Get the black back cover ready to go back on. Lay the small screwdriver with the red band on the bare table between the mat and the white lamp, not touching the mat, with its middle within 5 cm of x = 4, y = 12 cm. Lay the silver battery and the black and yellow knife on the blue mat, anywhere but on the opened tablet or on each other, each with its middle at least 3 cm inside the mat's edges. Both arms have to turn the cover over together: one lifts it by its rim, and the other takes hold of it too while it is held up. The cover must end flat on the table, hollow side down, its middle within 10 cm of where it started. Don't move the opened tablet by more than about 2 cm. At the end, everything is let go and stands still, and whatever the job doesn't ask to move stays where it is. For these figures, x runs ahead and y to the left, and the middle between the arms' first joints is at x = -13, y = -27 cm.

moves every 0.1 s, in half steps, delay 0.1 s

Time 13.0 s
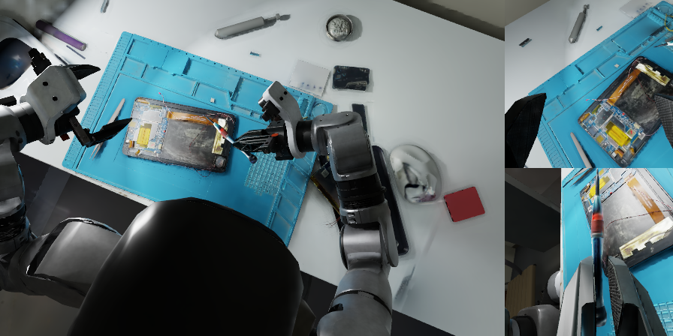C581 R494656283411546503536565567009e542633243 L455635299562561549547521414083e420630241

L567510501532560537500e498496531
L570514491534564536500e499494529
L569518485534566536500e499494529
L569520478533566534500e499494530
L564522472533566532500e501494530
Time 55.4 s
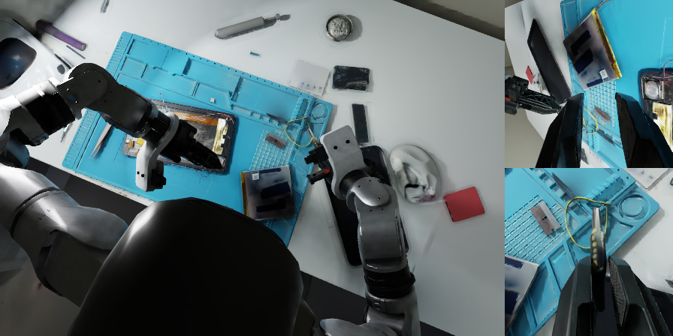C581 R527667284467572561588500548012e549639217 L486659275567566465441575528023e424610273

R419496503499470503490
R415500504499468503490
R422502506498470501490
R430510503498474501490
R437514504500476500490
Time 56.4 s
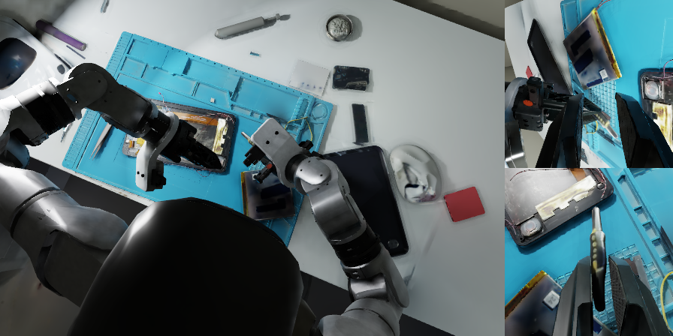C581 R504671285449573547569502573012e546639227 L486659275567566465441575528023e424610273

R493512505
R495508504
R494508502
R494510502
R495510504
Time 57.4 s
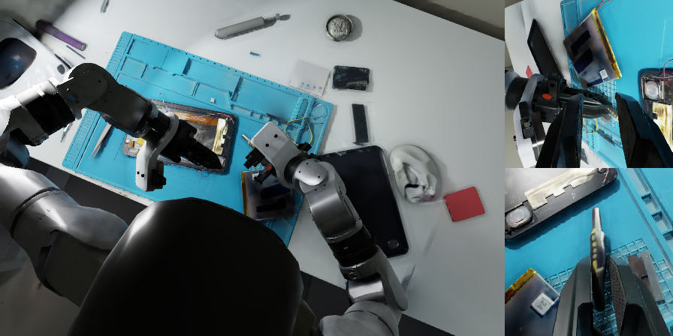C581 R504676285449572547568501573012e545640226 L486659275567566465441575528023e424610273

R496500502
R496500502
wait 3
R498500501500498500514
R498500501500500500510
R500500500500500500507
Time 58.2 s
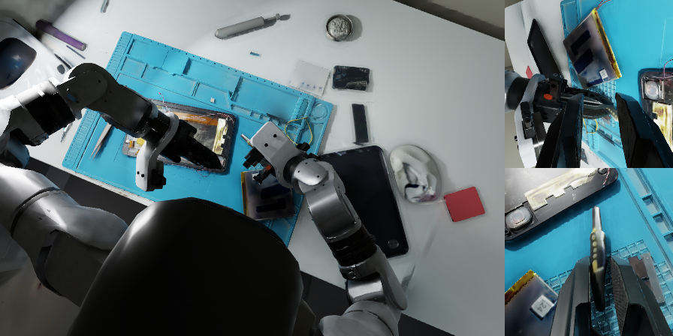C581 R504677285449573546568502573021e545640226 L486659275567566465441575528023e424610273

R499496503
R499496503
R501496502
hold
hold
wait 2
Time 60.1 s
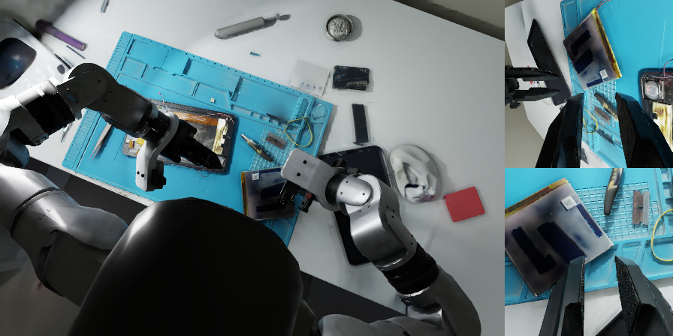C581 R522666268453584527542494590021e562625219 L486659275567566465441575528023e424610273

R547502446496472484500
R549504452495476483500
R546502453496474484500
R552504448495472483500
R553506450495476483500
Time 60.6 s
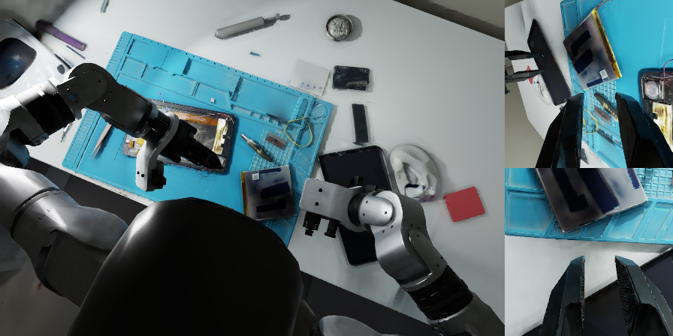C581 R532667257459590515522494597021e567615211 L486659275567566465441575528023e424610273

R551502455498474484500
R558502451497474482500
R555502456495476483500
R554502456496476484500
R554502456498476484500
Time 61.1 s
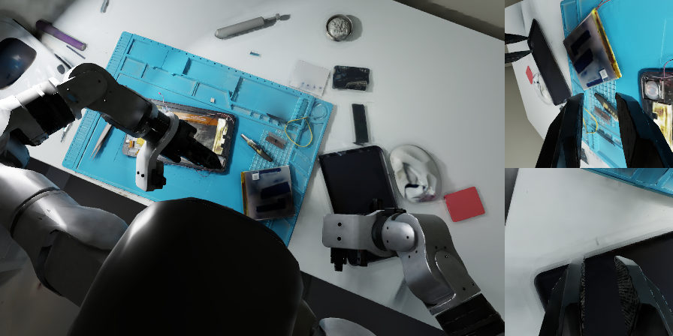C581 R542667247468595505502495600021e568604205 L486659275567566465441575528023e424610273

R555504454497478482500
R538500476499486487500
R533500480498490490500
R532502478498490490500
R535502475497490488500
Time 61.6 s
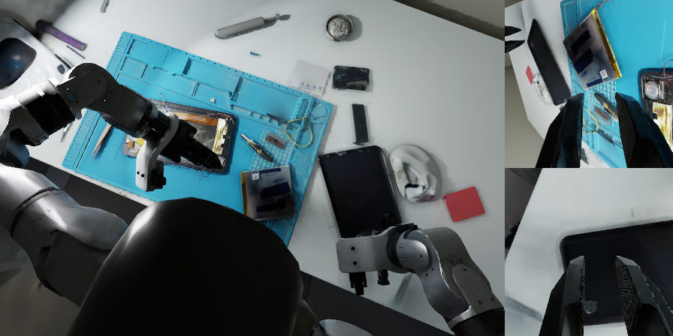C581 R549667239476597499488498599021e568597203 L486659275567566465441575528023e424610273

R531502481498492490500
R527502482497496493500
R525504483497498493500
R524504484495498493500
R524504484495498493500
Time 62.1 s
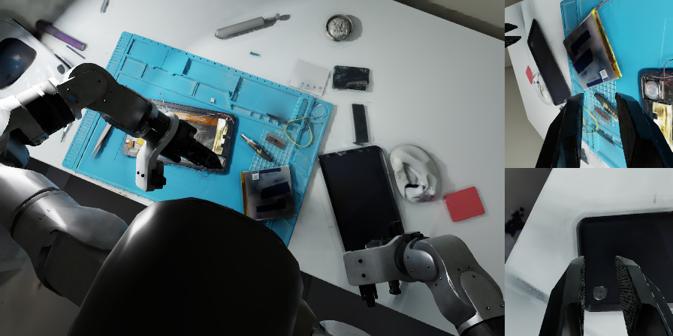C581 R553667237480598498481498598021e567594202 L486659275567566465441575528023e424610273

R524502484495498493500
R523502482497500493500
R521502487
R515502489
R512502493
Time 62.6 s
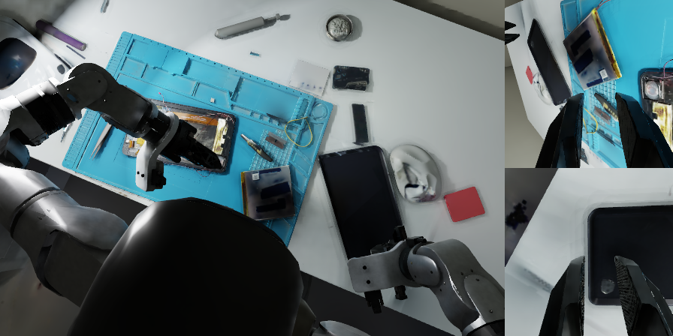C581 R555667235482598497478499598021e567592202 L486659275567566465441575528023e424610273

R512502493
R512502493
R514502492
R510502494
R507502497
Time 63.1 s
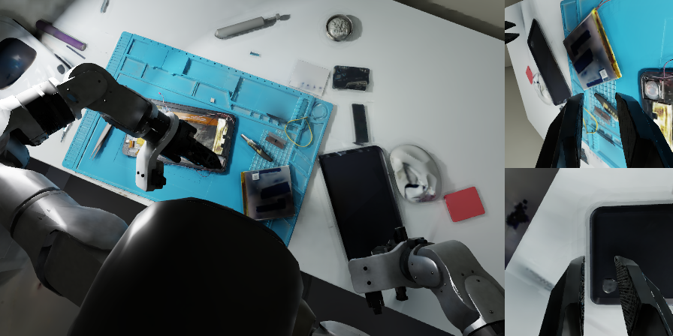C581 R556667234483599496479500598021e567592202 L486659275567566465441575528023e424610273

hold
hold
hold
hold
R509516501498498501504
R515528500
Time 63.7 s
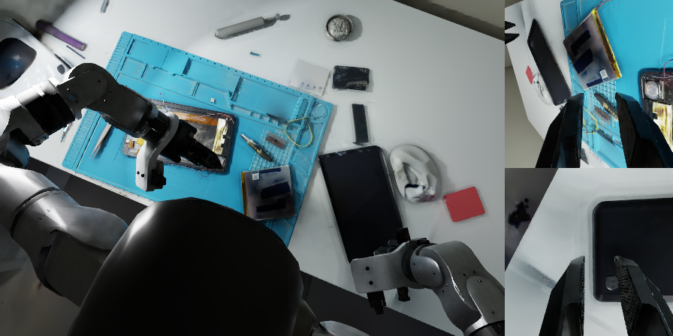C581 R556668234483598496480500598022e567593202 L486659275567566465441575528023e424610273

R522532500
R522526500
R513520501
R509516501
R505514502
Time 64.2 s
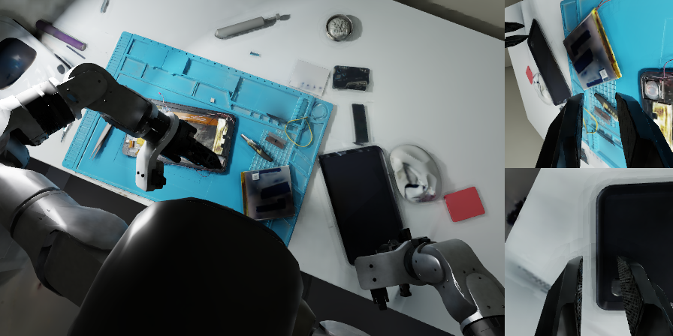C581 R559674234483598495480501598024e568599202 L486659275567566465441575528023e424610273

R503514503
R502512504
R501512502
R499512503
R501510502
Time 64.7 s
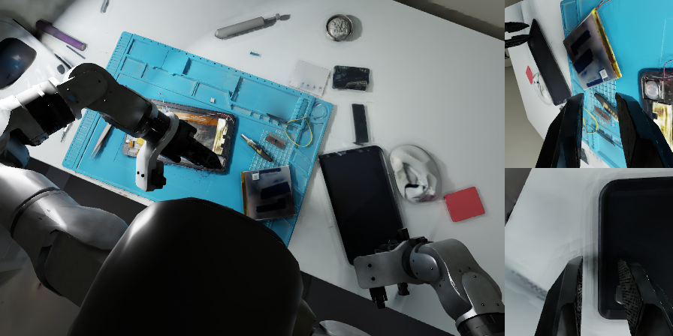C581 R560677234483598495479501598024e568602202 L486659275567566465441575528023e424610273

R501506502
R497506503
R496504502
R496504502
R496504502
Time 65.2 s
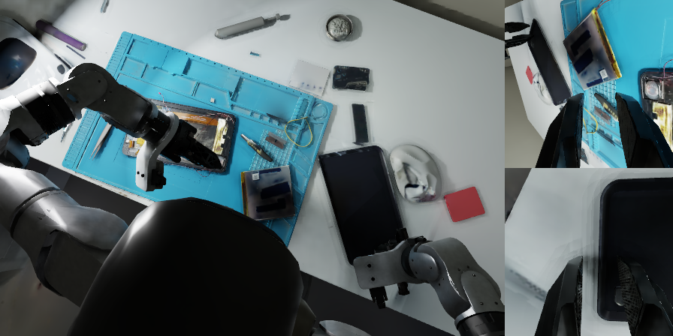C581 R560677234483598495478502597024e568602202 L486659275567566465441575528023e424610273

R496504502
R496504502
R496504502
R496504502
R496504502
R496504502
R496504502
R496504502
R496502502503500501475
R496500502503500501475
R498500494498500501488
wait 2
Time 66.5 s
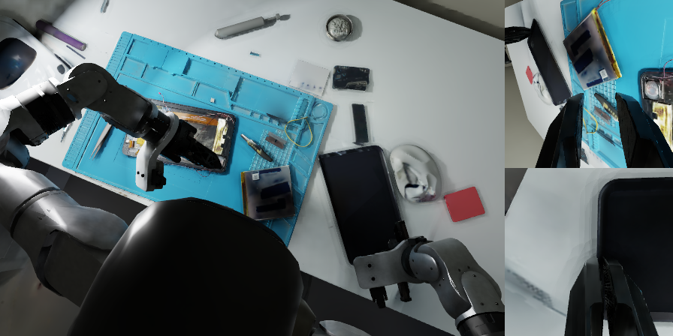C581 R560677235483599496478500598002e568602202 L486659275567566465441575528023e425610274

hold
R499490498 L510496498487492499514
R499480498 L522492495472486496514
R496476506509502501498 L530488490459482495509
R490476517518504501498 L530486488455482497500
R486482525527506502498 L528486489455480497500
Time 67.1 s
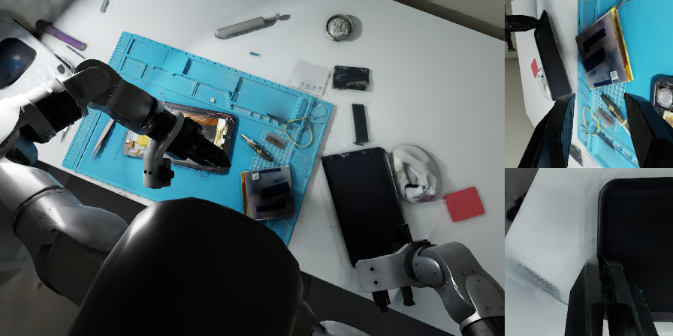C581 R560675233485599498479498598002e567598201 L490658275571558461440580509037e426612275

R484484530529508503498 L530486488455480497500
R484486530531508502498 L532486489456480494500
R486486529531508502498 L533484491456480494500
R488486529531508502498 L531486492457480496500
R487486527531508502498 L531484492457480496500
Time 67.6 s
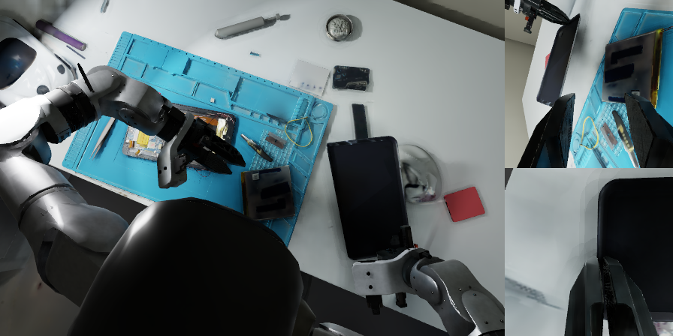C581 R558672238485597520485478596002e566592201 L496655273579542456444579475037e429616276

R486488525530508501498 L533484491457480496500
R486488523529508501498 L534484493456480494500
R486490523530506501498 L533486491455480495500
R489488520529506501498 L531486492455482495500
R488490518528506499498 L529488492455482497500
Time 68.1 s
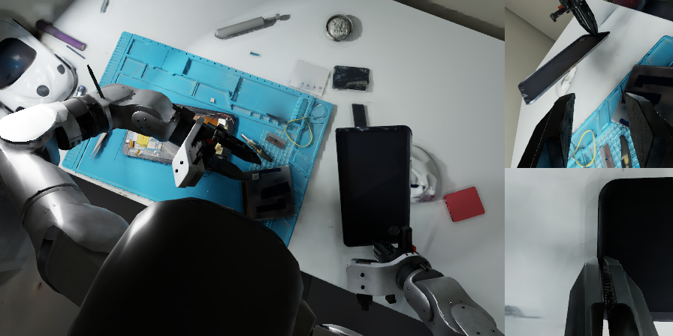C581 R556670242486590542492457590002e566589201 L503652271587526458453568444037e431619276

R488488518528506499498 L530486490455482497500
R486488519528506499498 L530488490455482497500
R486488519529506501498 L531486487457482496500
R484490519530506501498 L532486489457482496500
R486490519529506501498 L532484489456482494500
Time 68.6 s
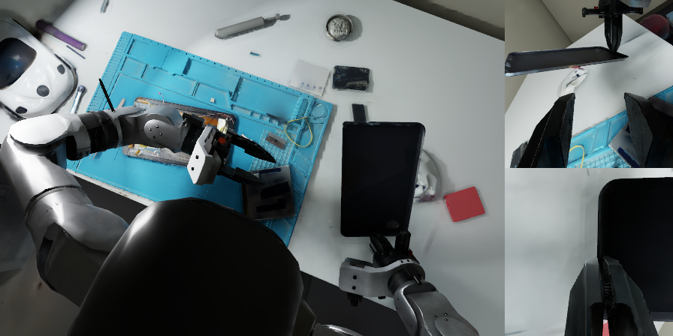C581 R554668246490579560496439579002e566590200 L510649270593512466464548420037e432623275

R486488519529506501498 L532484489455482495500
R486488519529506501498 L531484487455482495500
R483488518529506501498 L531486487457482496500
R485488517529506501498 L531486487459482495500
R487490512520502501498 L521490489471490497500
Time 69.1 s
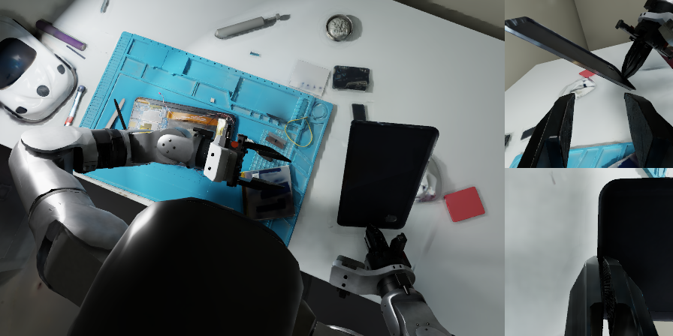C581 R552666250494565576500424565002e565595197 L517646269598500479479521404037e433626273

R489492509517502499498 L519490488472492496500
R489492509517502499498 L519490488472490496500
R489492509518504501498 L520490485472490496500
R489492511518502501498 L520490485472492496500
R489492509518502501498 L520490485474492495500
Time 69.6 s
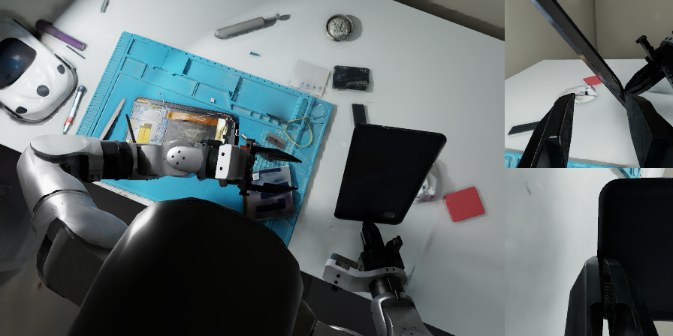C581 R551665252497555584502416555002e565600194 L521644268599495488488503401037e434629272

R489492509515502500498 L518490486474492495500
R490492506513502501498 L514492486479494496500
R490494506513502501498 L513492484481496497500
R489494505513500501498e491520484 L513492484481496497500
R489494505511500500498 L513490484483496496500
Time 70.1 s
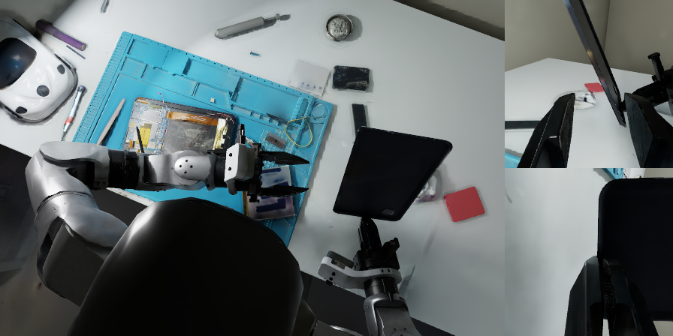C581 R550664254499546589504411546002e564604192 L524643268600492496496489401037e435632270

R491490510511500500498 L511492485483498496500
R490488513512500502498 L511492485486498497500
R490492508512500502498 L511492485486498497500
R492492507509500501498 L508492484490500497500
R492492506509498501498 L507492484490500496500
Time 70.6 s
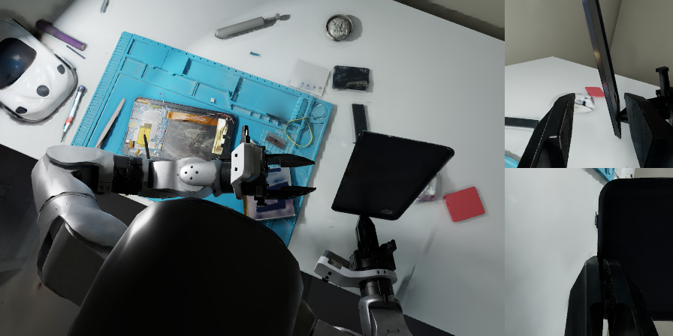C581 R549664255501542591504409541002e562607190 L526642268600492502500480402037e437633269

R490492506509500501498 L508492484488498496500
R488492507512500502498 L510492483485498495500
R488492507512500502498 L510490483486498497500
R490492506510500503498 L509492485486498497500
R490492506510500503498 L510490483485498495500
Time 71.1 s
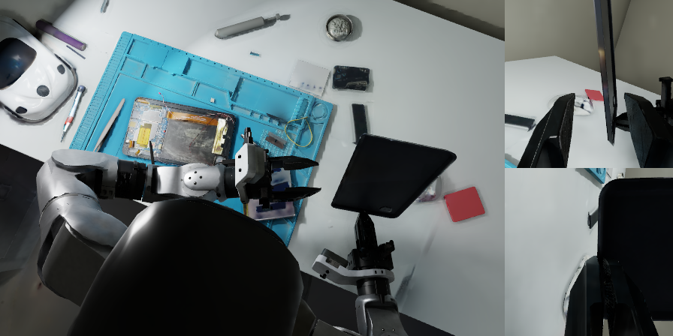C581 R549663256502536593504407536002e561609190 L527642268599491507504472404037e438635268

R490492506510500503498 L510490483485498495500
R489494505507498501498 L507492484490500496500
R490496502 L503494486495502498500
R490496502 L502494484
R490496502 L502494484
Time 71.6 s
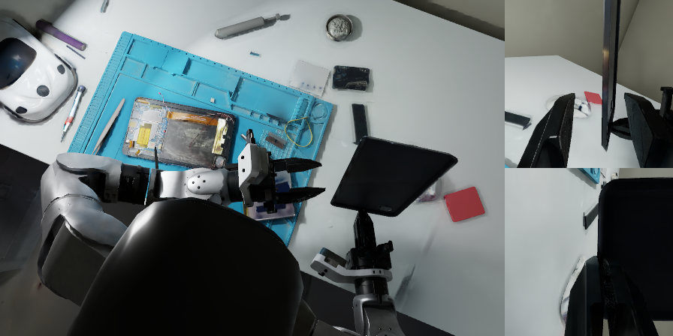C581 R549663256503533594504406533002e561611189 L529641267599491510507467406037e438636267

R490494502 L502494484
R492494501 L501494487
R494496502 L501496491
L500498496
hold
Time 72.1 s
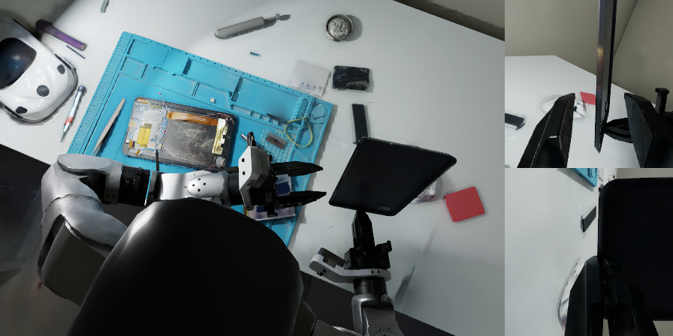C581 R548662257502532595505405532002e561611189 L529640266599490509505465406037e439637267

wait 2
L509498501
L516496502
L520496502
L520498507
L518498508
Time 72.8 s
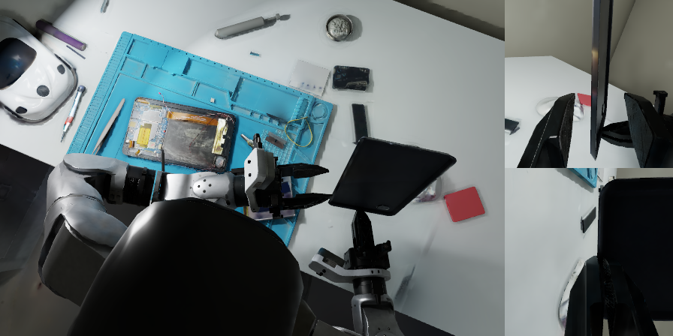C581 R547662257501532595505405532002e561611189 L532640265599490508504465406037e441637268

L516496508
L515496509
L513496510
L513496510
L511496511
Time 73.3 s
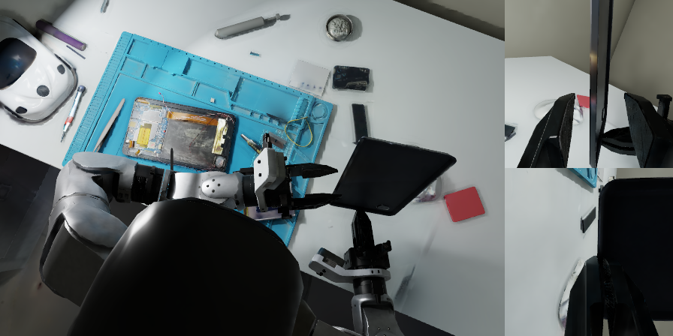C581 R547662257501532595505405532002e561611189 L535639265599490508504466406037e444638268

L510496509
L510496509501500502500
L512496508
L510494509
L510494509
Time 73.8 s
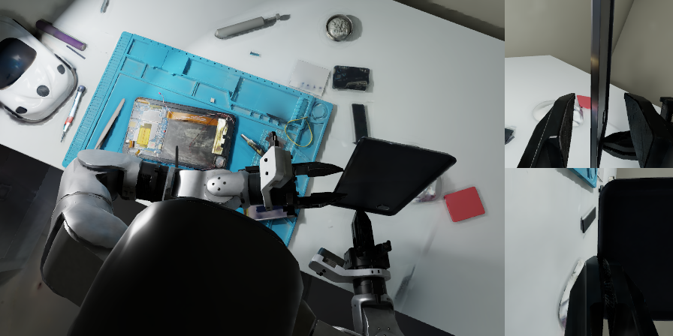C581 R547662257501532595505405532002e561611189 L537639265599491507503466406037e445638269

L511494511
L513494510
L510494509
L510494509
L508496510
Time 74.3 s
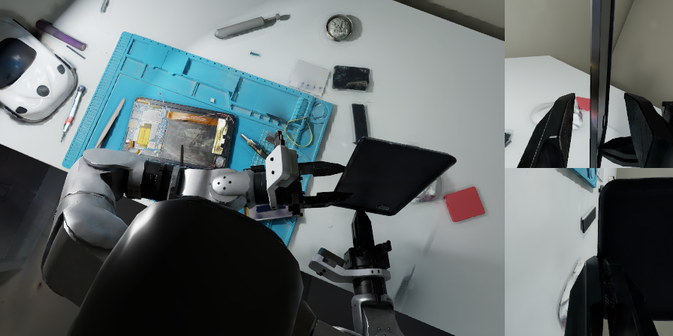C581 R547662257501532595505405532002e561611189 L538639265599492507503466406037e447639269

L506496508
L504496509
L503494507
L501494508
L501494508
L502496506
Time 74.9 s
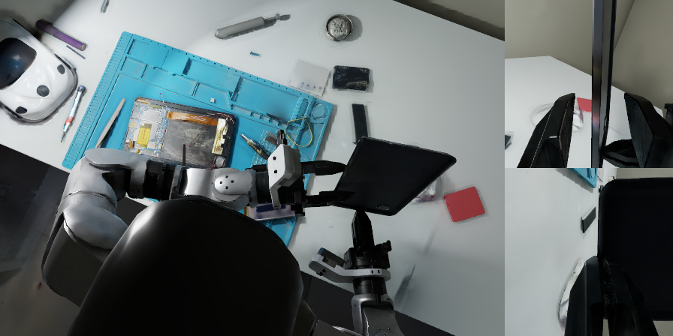C581 R547662257501532595505405532002e561611189 L539639266599491507504466406037e448639270

L502498504
hold
hold
hold
L500500500500500500463
L500500500500500500463
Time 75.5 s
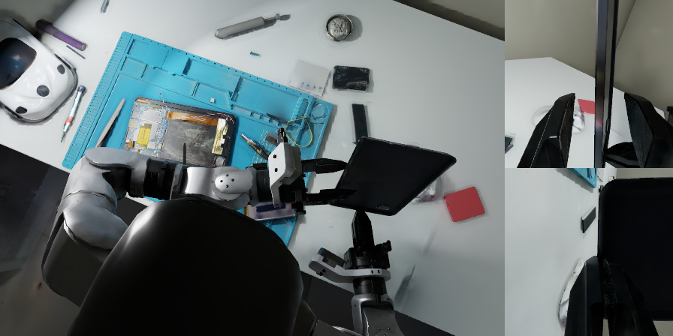C581 R547662257501532595505405532002e561611189 L539638266599491508504466406024e448639270

L500500500500500500476
L500498496502502499493
L500498496502502499493
L500498496500502500493
L498498496
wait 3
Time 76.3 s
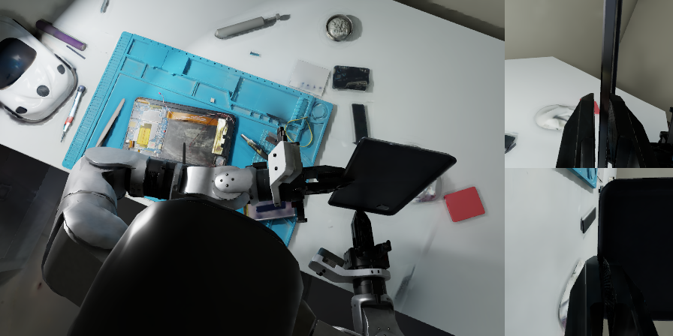C581 R547662257501532595505405532002e561611189 L539639267599492509505466406007e448638270

hold
R502500499500502500522
R502500499500502500522
R500500500500500500516
hold
hold
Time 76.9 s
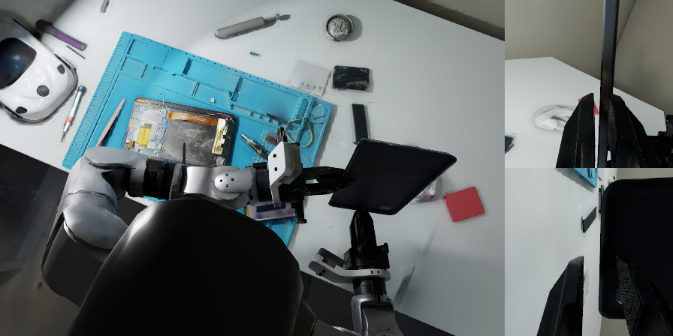C581 R547662257502532595505405532023e561610189 L539638267599492508504466406007e448638270

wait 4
R500494478
R502486458
R529482456
R556480468 L502502504
R570486476 L502502504
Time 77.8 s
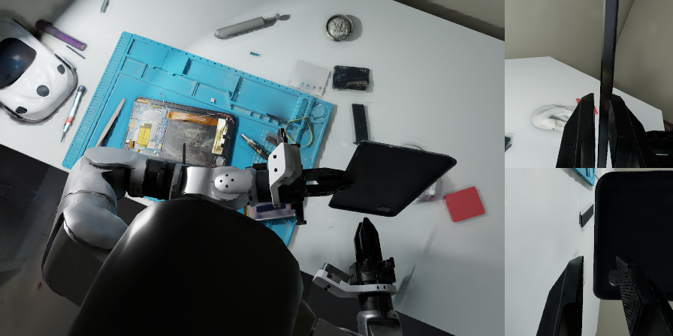C581 R551659251500531595503405531023e562604190 L539638266599491507504466406007e448638270

R576488475 L502502504
R581488476
R587488475
R560494482
R563494481
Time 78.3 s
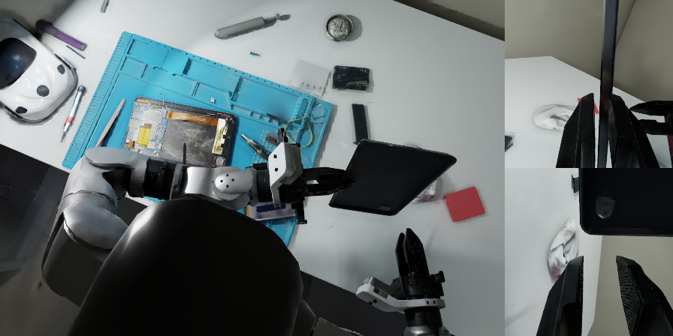C581 R566656246499531595504405531023e564596194 L539639266599492508504466406007e448639270

R572490479
R583488477
R564490482
R556490484
R550492484
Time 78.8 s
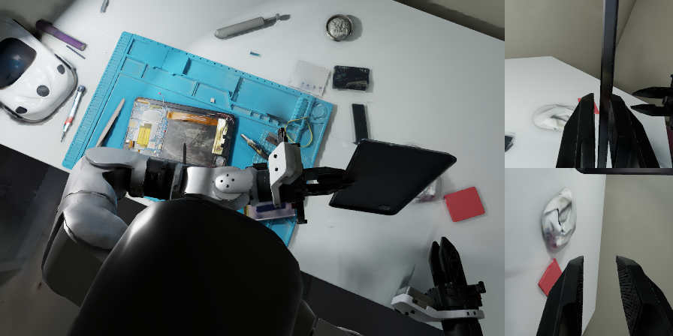C581 R578654243499531595506405530023e565596195 L539638266599492508504466406007e448639270

R548494485
R541496485
R536496487
R531494487
R528496489
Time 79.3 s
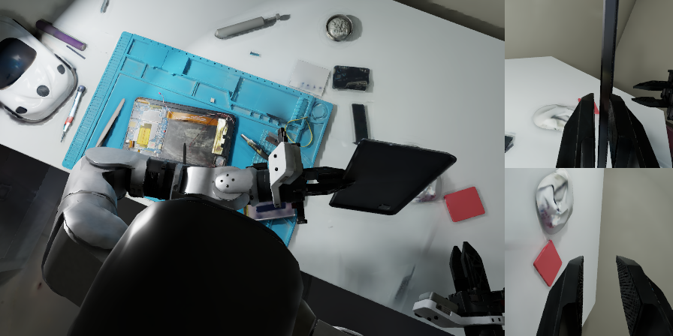C581 R585653242500530595507405530023e565598195 L539638266599492508504466406007e448639270

R524496490498502494500
R525496492498502494500
R525496492
R525494492
R520496492
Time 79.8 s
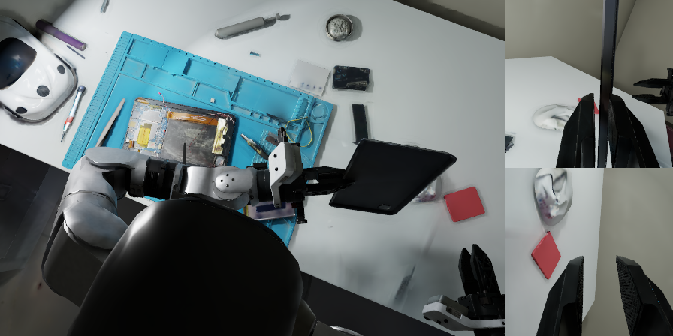C581 R588652241500531595507405531023e565599195 L539638266599492508504466406007e448639270

R515496494
R513498495
R511498495
R511498495
R511496495
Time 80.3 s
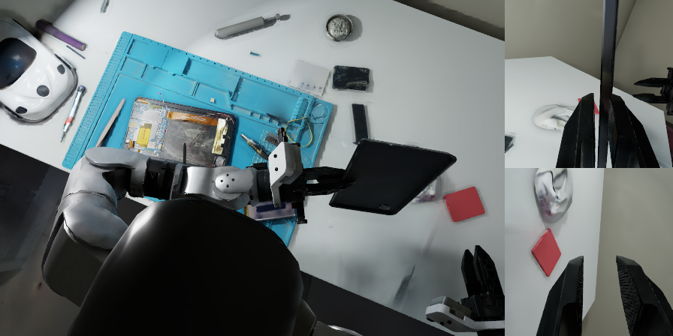C581 R588652241500531595507405531023e565600195 L539638266599492508504466406007e448639270

R511498495
R507498497
R506498500
hold
hold
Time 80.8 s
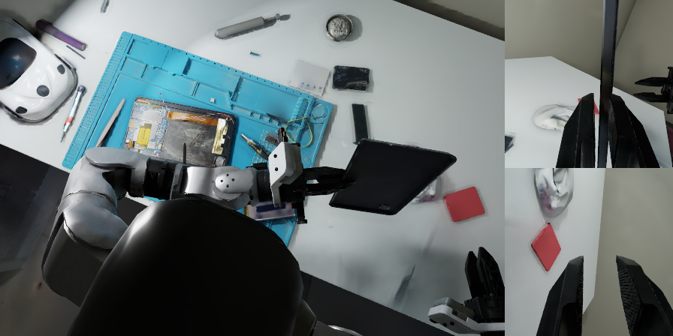C581 R589652240501531595505405531023e565600195 L539638266599492508504466406007e448638270

hold
hold
L503504497516502502493
L505506491530504505493
L506510489542506509493
L507514486544508512493
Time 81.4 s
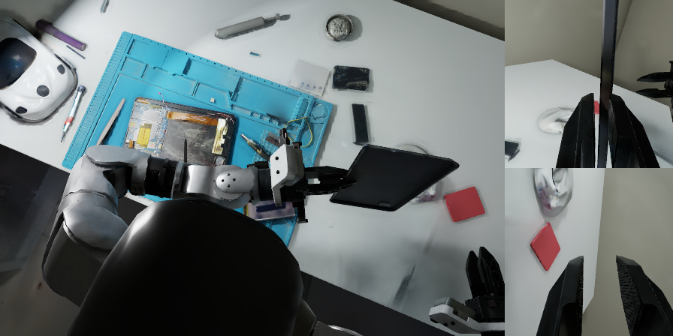C581 R589652240501531595505405531023e565600195 L540638266600492505503479402007e449638271

L505516487546506512493
L505518487544506512493
L505516487544506512493
L506516489546506512493
L504516490546506512493
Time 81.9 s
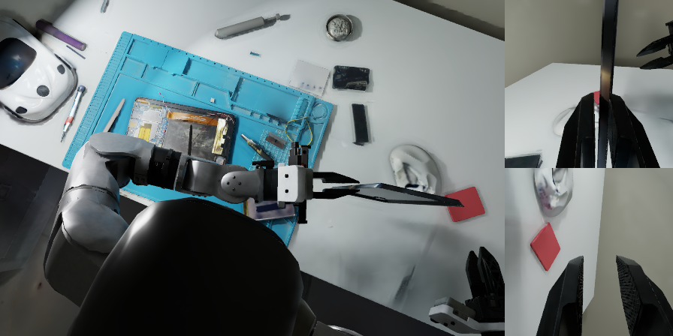C581 R590652240501532595505405531023e565600195 L542641263600499498498513401007e450635275

L504518490546506512493
L505518491544506512493
L505520491545504510493
L505522491545504510493
L505522491545504510493
